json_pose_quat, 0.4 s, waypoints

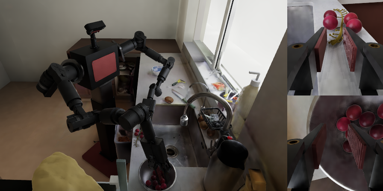R 759 -417 72, 34 -1 -94, -94 -3 -34, 30. L 471 -155 17, 36 -89 -29, -93 -37 0, 23. Camera 929 -826 824, -46 68 -57, 83 56 0
{"right": {"position": [0.759, -0.417, 0.072], "rotation": [0.115, -0.705, 0.688, -0.127], "gripper": 0.030}, "left": {"position": [0.471, -0.155, 0.017], "rotation": [0.334, 0.665, -0.451, 0.494], "gripper": 0.023}}

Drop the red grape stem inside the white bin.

{"right": {"position": [0.751, -0.410, 0.089], "rotation": [0.110, -0.715, 0.679, -0.123], "gripper": 0.033}, "left": {"position": [0.472, -0.156, 0.015], "rotation": [0.335, 0.665, -0.448, 0.495], "gripper": 0.024}}
